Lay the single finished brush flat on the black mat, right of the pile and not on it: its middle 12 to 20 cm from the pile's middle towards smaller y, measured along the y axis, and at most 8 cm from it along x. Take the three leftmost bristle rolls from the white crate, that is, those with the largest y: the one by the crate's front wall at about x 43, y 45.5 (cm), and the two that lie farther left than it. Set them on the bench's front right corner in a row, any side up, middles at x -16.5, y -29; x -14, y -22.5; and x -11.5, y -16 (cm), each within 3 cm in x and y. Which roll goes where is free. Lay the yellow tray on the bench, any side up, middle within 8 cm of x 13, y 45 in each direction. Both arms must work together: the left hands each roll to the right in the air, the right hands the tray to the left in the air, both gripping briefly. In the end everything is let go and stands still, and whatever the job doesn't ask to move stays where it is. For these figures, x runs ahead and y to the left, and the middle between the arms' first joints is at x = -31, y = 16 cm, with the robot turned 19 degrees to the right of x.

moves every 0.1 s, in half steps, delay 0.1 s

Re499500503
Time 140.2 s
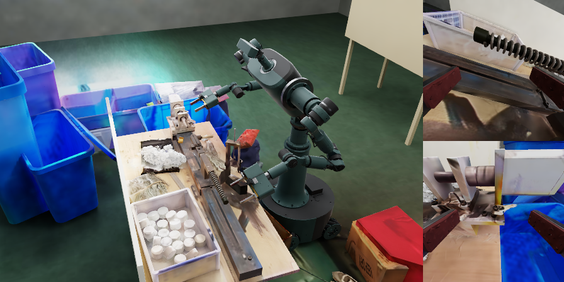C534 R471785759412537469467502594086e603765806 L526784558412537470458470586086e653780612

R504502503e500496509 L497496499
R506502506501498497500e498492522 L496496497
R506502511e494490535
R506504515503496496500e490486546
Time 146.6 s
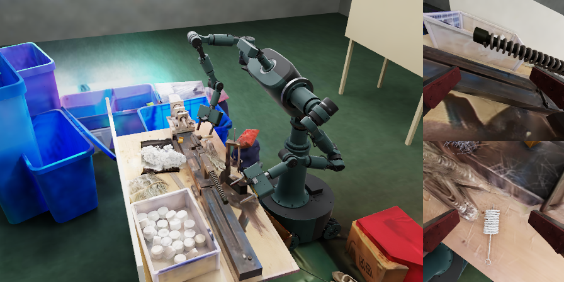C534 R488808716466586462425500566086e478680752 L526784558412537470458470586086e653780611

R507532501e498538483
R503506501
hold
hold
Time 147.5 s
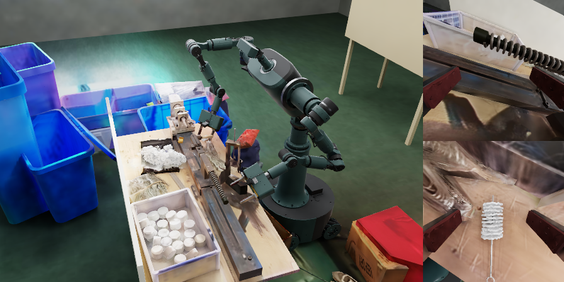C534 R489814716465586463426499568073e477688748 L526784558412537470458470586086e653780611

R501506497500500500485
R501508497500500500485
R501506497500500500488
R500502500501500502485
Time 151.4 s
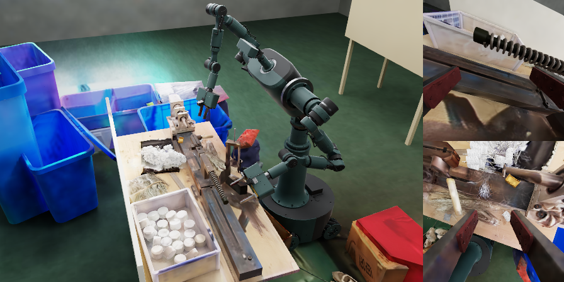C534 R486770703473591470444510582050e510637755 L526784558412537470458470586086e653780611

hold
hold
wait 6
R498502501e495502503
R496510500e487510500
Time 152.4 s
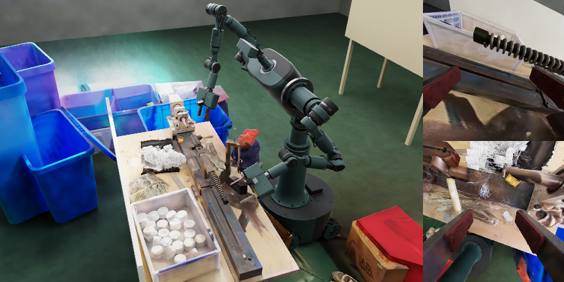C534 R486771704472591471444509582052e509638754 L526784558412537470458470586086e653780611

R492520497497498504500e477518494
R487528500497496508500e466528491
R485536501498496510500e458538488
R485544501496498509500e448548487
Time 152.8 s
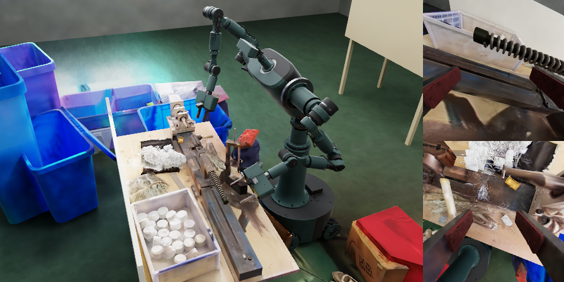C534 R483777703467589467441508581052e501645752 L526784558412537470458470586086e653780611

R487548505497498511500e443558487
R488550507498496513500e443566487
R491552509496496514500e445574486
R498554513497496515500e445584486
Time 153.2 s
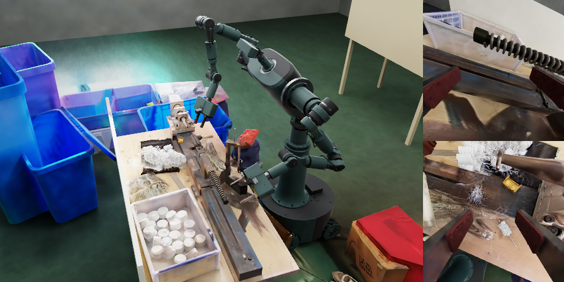C534 R480786704461584464439506579052e491657750 L526784558412537470458470586086e653780611

R501550515499496516500e449588489
R506548520499498514500e452592491
R509544522497498515500e459596495
R512538523499496516500e466596495
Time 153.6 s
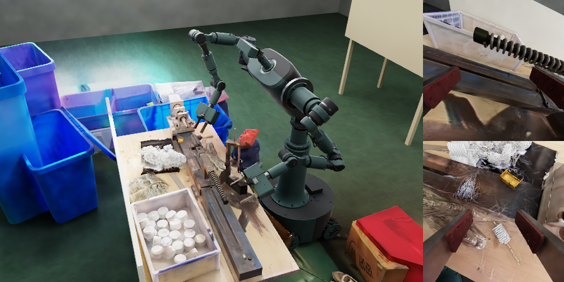C534 R481796707451578460437500578052e481676747 L526784558412537470458470586086e653780611

R516534526501498515500e473594496
R516528526500500513500e481590499
R518524526500498513500e485584501
R518518525502498512500e490576503
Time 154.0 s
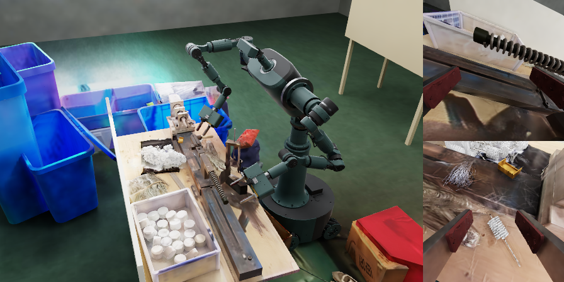C534 R484801711444572459436494577052e477694747 L526784558412537470458470586086e653780611

R518514522502500508500e495564503
R515510519502500508500e497552504
R511508517501500506500e499540503
R506504511e501522502
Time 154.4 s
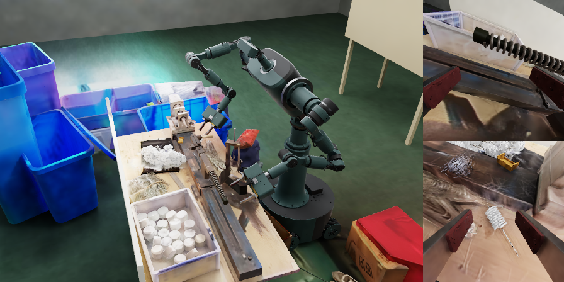C534 R487803715440568459436490576052e475705747 L526784558412537470458470586086e653780611

R498500505e500506500
R497502504
R499502503
R500500504
R498500505
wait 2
R492518497e501510497
R476548488e502524499
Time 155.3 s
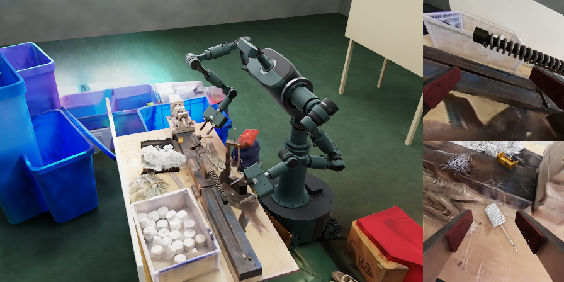C534 R487805715439568459436490577052e475708747 L526784558412537470458470586086e653780611

R471552488e501526502
R486524494e501514502
R499506498
hold
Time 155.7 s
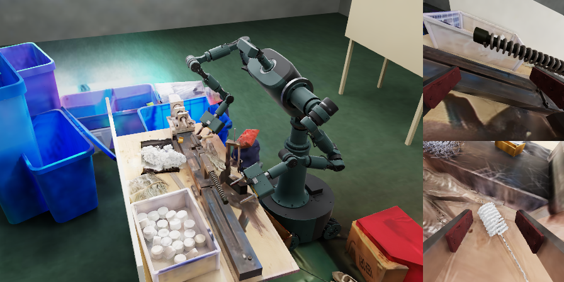C534 R483812713439568459436489576052e475711747 L526784558412537470458470586086e653780611

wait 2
R498502501
R497506499
R496506497
R496506497
R496506497
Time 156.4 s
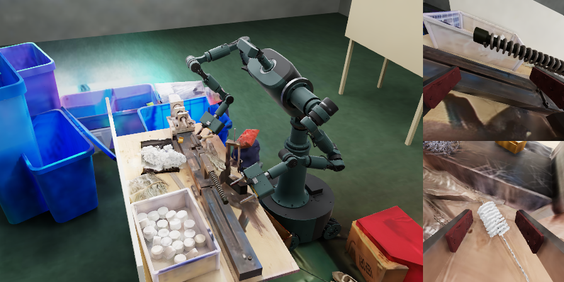C534 R482813713439568459436489576052e475711748 L526784558412537470458470586086e653780611

R496508497
R498508496
R499506498
R497506499
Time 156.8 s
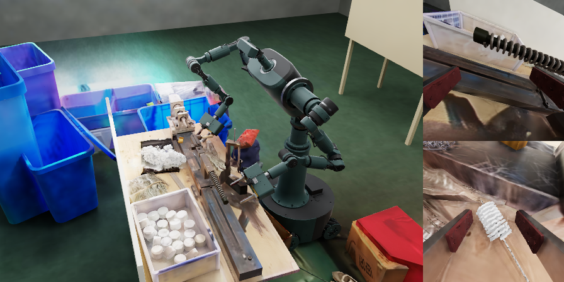C534 R482814713439568459436489576052e476712747 L526784558412537470458470586086e653780611

R497504499501500502493
R500500500501500502493
R500500500500500500485
R500500500500500500485
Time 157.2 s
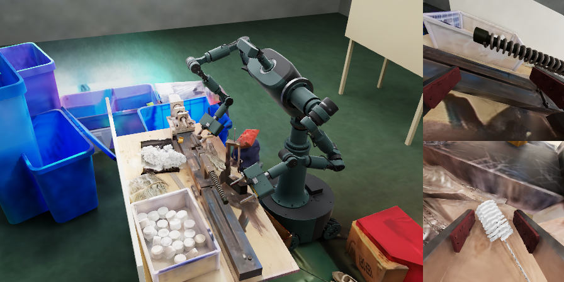C534 R482815713439568460437489577039e476712747 L526784558412537470458470586086e653780611

R500500500500500500485
R500500500500500500485
R500500500500500500485
R500500500500500500485
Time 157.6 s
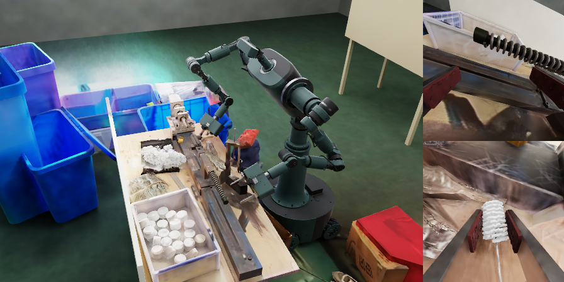C534 R482815713439568459437489577025e476712747 L526784558412537470458470586086e653780611

R500500500500500500486
R500500500500500500493
R500500500500500500493
R500500500500500500493
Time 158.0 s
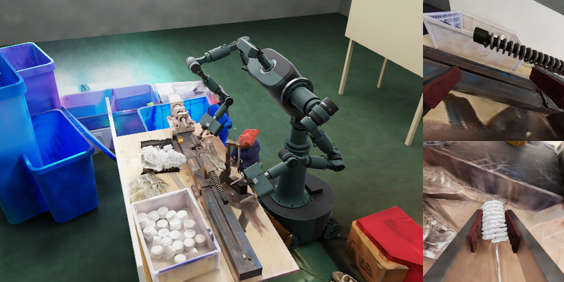C534 R482815713439568459437489577025e476712747 L526784558412537470458470586086e653780611

hold
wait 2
R497494499501502497490e498488501
R496472500505506493490e496454500
R499444498510510488490e496414502
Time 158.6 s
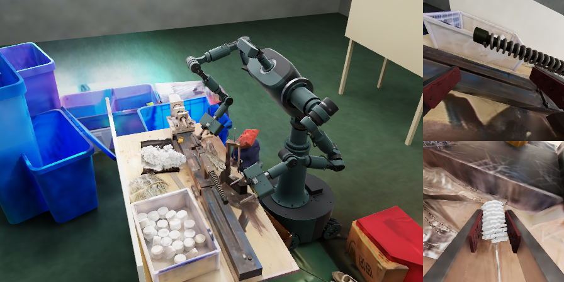C534 R482812712440570462438489578025e476706747 L526784558412537470458470586086e653780611

R513422495511514483490e502386504
R532410497510512477490e512368510
R551404498508508476490e524364515
R564410500506506477490e531378515
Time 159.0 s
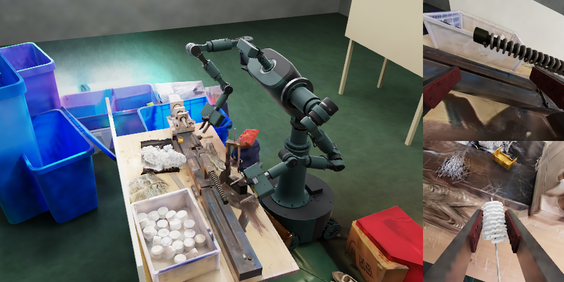C534 R489794712450582473443492582025e478683749 L526784558412537470458470586086e653780611

R557428501504502482490e531404515
R539456505503500489490e521442509
R515484503e509480504
hold
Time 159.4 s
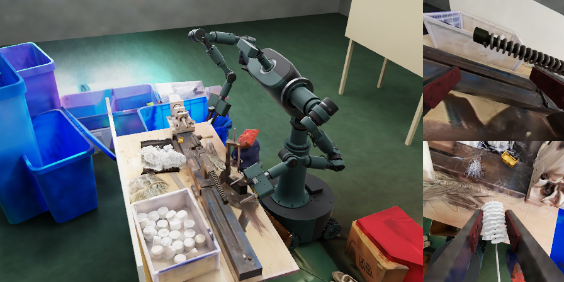C534 R498784713458587475443496582024e482668751 L526784558412537470458470586086e653780611

hold
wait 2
R496498500e503496501
R482494500504498503490e513476502
R464488501506496503490e525452505
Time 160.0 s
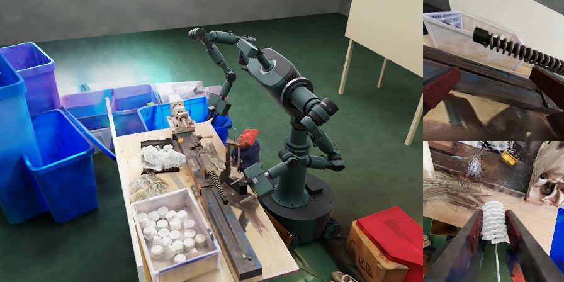C534 R496784713458587476443495582024e484664752 L526784558412537470458470586086e653780611

R448478500507496505490e540432511
R436464498507496505490e553420515
R431450493506496506490e565412520
R430434487503496505490e576414523
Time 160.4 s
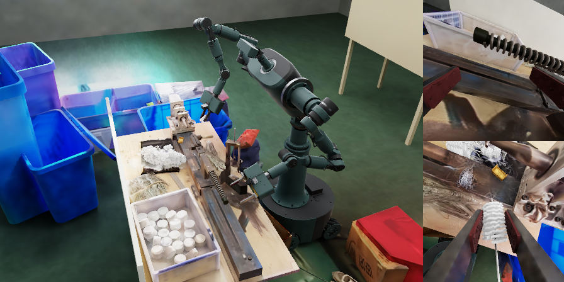C534 R483777713455587480440488579024e495650755 L526784558412537470458470586086e653780611

R431422480498496505490e582418527
R439414474493496504490e585428528
R451412472491494505490e582440527
R463418472491494505490e570454522
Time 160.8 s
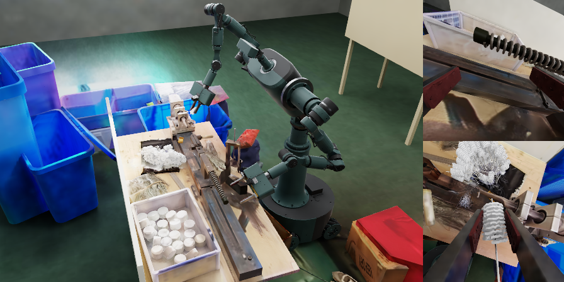C534 R471760708454585475437488577024e510635760 L526784558412537470458470586086e653780611

R474432477493496504490e557466518
R485458485495498503490e535482511
R494486497e512494505
R498496501
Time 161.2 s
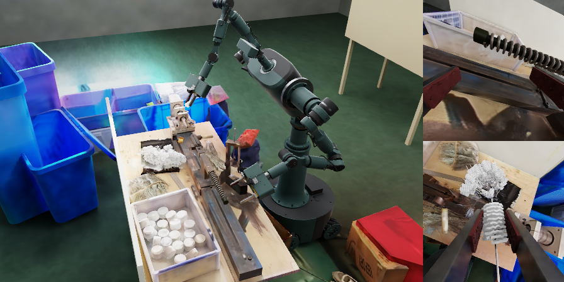C534 R467750705453583471436490576024e519629763 L526784558412537470458470586086e653780611

hold
hold
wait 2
R492504497e492504497
R472512490497502499490e475514491
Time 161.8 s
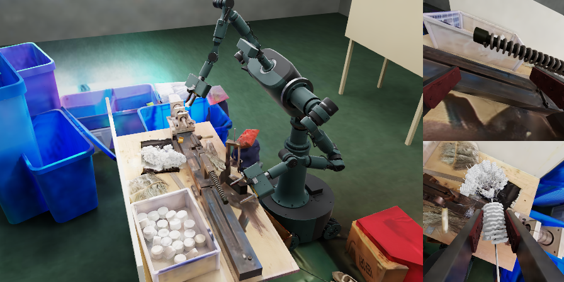C534 R465750704453583471436490576024e516631762 L526784558412537470458470586086e653780611

R445524482496506497490e455526483
R423538478496510497490e435542475
R404552476494514497490e424556472
R396570478494514497490e415572468
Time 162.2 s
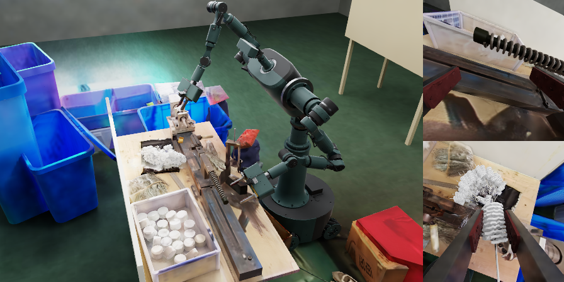C534 R450757700452583471442494581024e506639758 L526784558412537470458470586086e653780611

R391584483496514497490e415586468
R392598489497514495490e418598469
R401606496495514496490e424606472
R411612502497512499490e435610475
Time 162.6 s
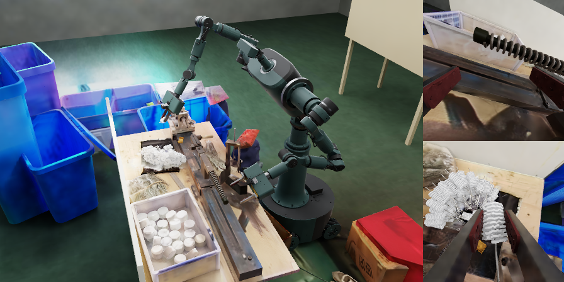C534 R424780697451583474452499588024e488661751 L526784558412537470458470586086e653780611

R426608505500510500490e448606478
R443600508501508497490e459598483
R457584509501506497490e471582488
R471566509500506500490e480564492
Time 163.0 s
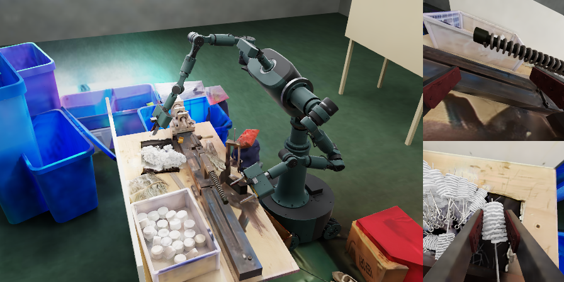C534 R413798698450584477456499590024e480677748 L526784558412537470458470586086e653780611

R485538506e491536496
R495514503e496514497
hold
hold
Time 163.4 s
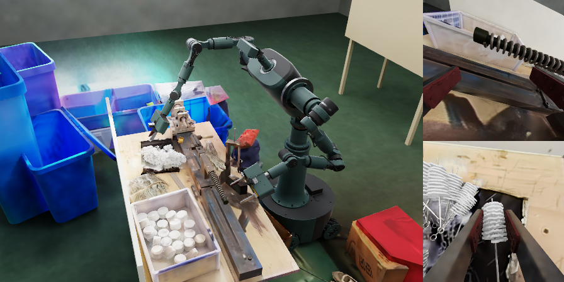C534 R411803700450584478458499591024e478684747 L526784558412537470458470586086e653780611

hold
hold
R500506500 L500500500500500500476
R498512501 L500500500500500500476
R497514499 L500500500500500500490
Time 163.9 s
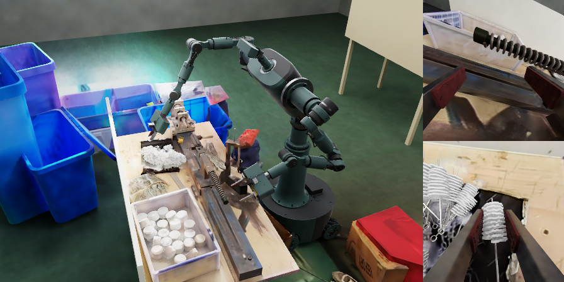C534 R411804699450584477458499591024e478684747 L526784558412537470458470586065e653780611

R500512500
R498510501
R498508501
R498506501
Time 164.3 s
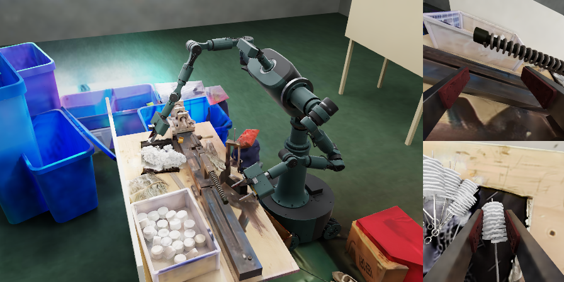C534 R411806699450584477457499591024e477687747 L526784558412537470458470586064e653780611

R497506499
R499508498
R500508500
R498508501
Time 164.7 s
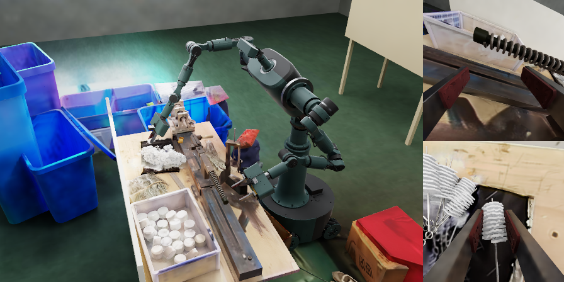C534 R411808699450584477458499591024e477688747 L526784558412537470458470586064e653780611

R498508501
R498508501
R498506501
R500506500
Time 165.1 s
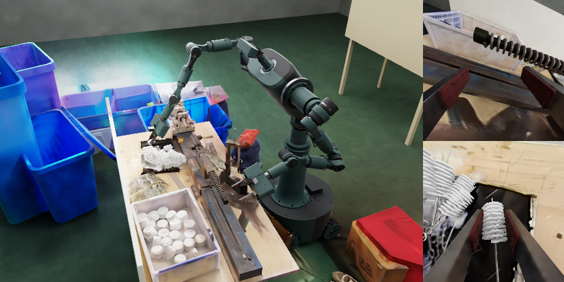C534 R410810699450584477458499591024e477690747 L526784558412537470458470586064e653780611

R500508500
R498506501
R498504501500500500523
R500502500500500500523
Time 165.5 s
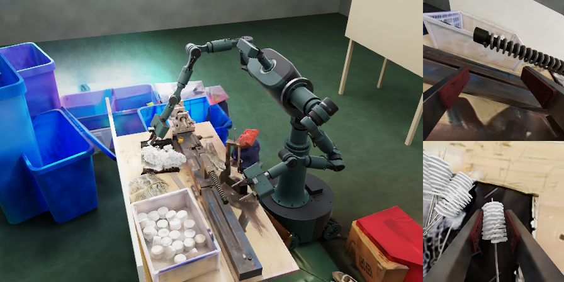C534 R410811699450584477458499591035e476691748 L526784558412537470458470586064e653780611

R502500499500500500511
hold
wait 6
R502488504e503486501
R511458508e507454505
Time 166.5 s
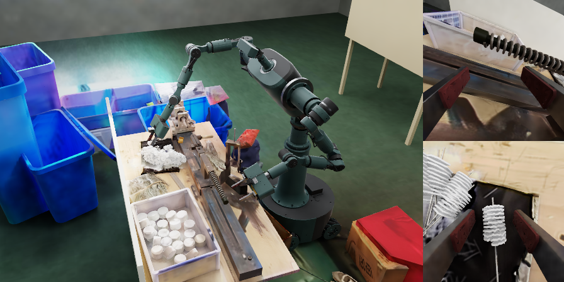C534 R411809699450584477458500591046e477686748 L526784558412537470458470586064e653780611

R524426512e514422513
R533412516e520408521
R533418516e523416522
R523444510e517444516
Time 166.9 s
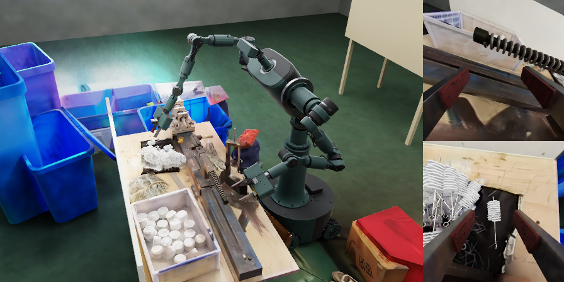C534 R417794703451584477457499590046e480675751 L526784558412537470458470586064e653780611

R508478503e507478505
R500494500
hold
hold
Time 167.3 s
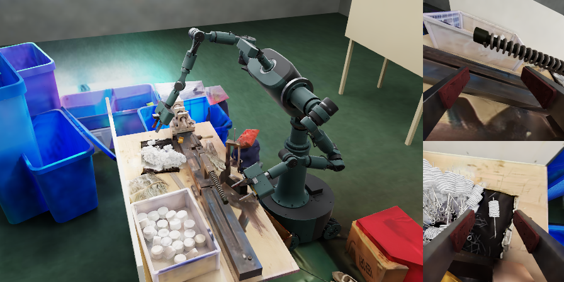C534 R418791703450584477457499590046e481670752 L526784558412537470458470586064e653780611

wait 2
L500502500e502500495
L502510499501504497500e509500475
L502518495502510495500e514498450
L503522489504512491500e519496424
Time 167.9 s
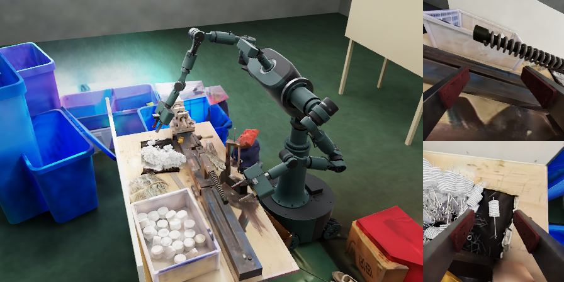C534 R418791703450584477457499590046e481670752 L526787558412540475461469587064e655779602

L504524482505512488500e521490403
L506524472502514487500e523480386
L506520465504516486500e521468373
L505512459505514484500e514456364
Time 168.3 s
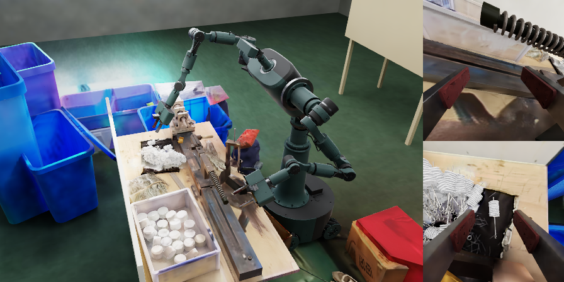C534 R418791703450584477457499590046e481670752 L527791553414548485467469589064e658775582

L502498449503512485500e504444362
L500484444501512484500e497430361
L496472446503508485500e486422370
L489460449501508486500e479414380
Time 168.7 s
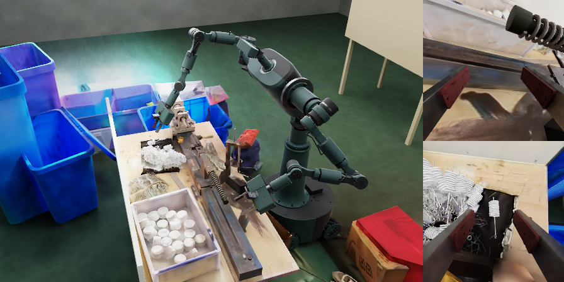C534 R418791703450584477457499590046e481670752 L528789542419559493470470591063e658762554

L486450456500508487500e472408391
L481442465502504490500e468408409
L480440474502504490500e466412423
L481444485500504491500e466420439
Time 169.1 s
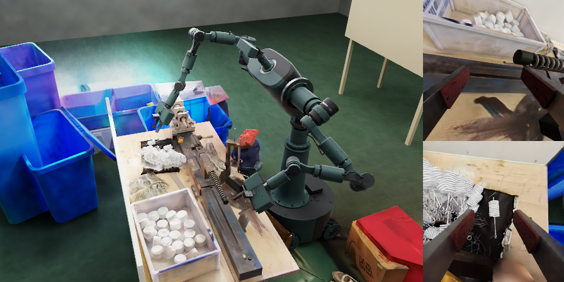C534 R418791703450584477457499590046e481670752 L524778534425566497472472592063e652744534

L482452491500504496500e471434454
L485464497500504496500e477450469
L491480500e484470483
L497492499e494488494
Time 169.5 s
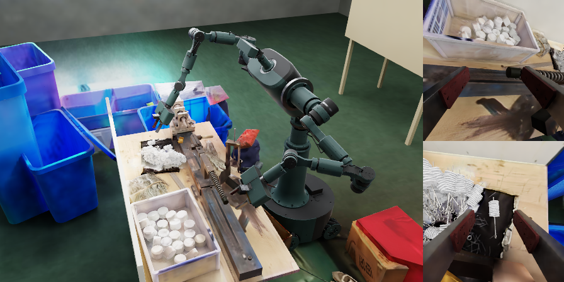C534 R418791703450584477457499590046e481670752 L521770533427568499473472592063e647733526

hold
hold
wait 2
L501504493499498498500e499496498
L507518474496498493500e496482493
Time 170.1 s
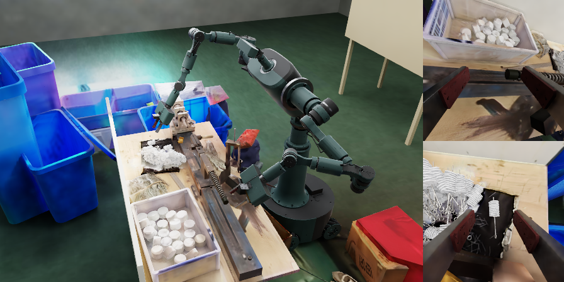C534 R418791703450584477457499590046e481670752 L521770532427568498472472592063e646730525

L515534447493496483500e490466485
L523548424490494473500e482450478
L528548408487492471500e474436476
L528544395486492469500e462428475
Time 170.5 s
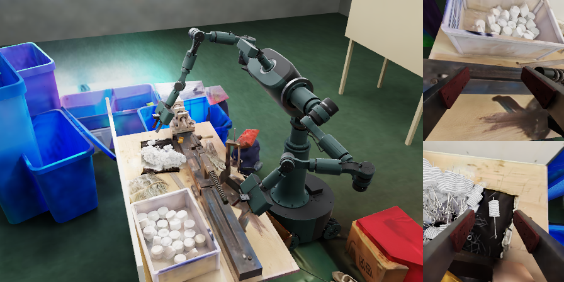C534 R418791703450584477457499590046e481670752 L525778516440579489464485592063e641721521

L524536388484492465500e446424474
L515520386485492467500e430424478
L500506396486494469500e416428483
L479498414488494473500e401434489
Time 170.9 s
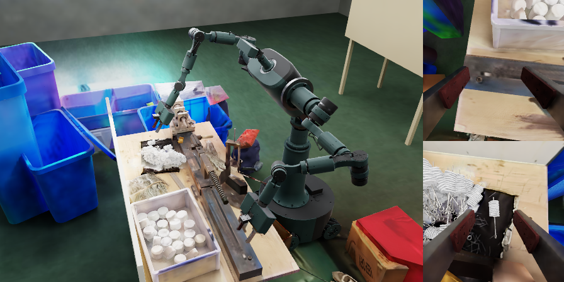C534 R418791703450584477457499590046e481670752 L529783491462589477457505590063e628706517

L453486432489496479500e391446499
L434486460492500484500e384460507
L417494488495502487500e380472516
L404498515500504491500e382488524
